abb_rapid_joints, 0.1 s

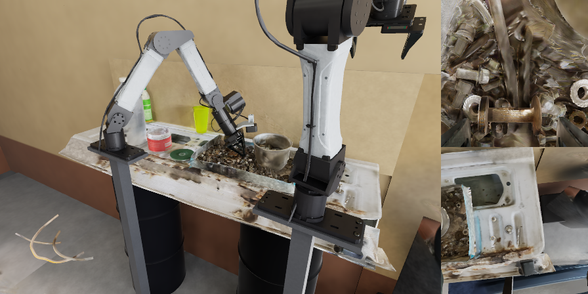R joints -14 76 98 -84 -6 -11, 270 -358 411, 49 -1 -87, -2 -100 0, 98. L joints -32 127 65 -1 16 27, 363 31 34, 23 -47 -85, -89 -45 1, 59. Camera -448 -387 440, 77 50 -40, 54 -84 0
T_ROB_R: MoveAbsJ [-13.5,75.9,98.4,-84.0,-5.9,-10.7], vmax, fine, tool0;
T_ROB_R: g_MoveTo 98.2;
T_ROB_L: MoveAbsJ [-31.6,126.6,65.1,-1.1,16.2,27.4], vmax, fine, tool0;
T_ROB_L: g_MoveTo 58.7;

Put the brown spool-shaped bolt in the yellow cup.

T_ROB_L: MoveAbsJ [-31.8,128.1,65.5,1.1,16.1,27.2], vmax, fine, tool0;
T_ROB_L: g_MoveTo 57.8;
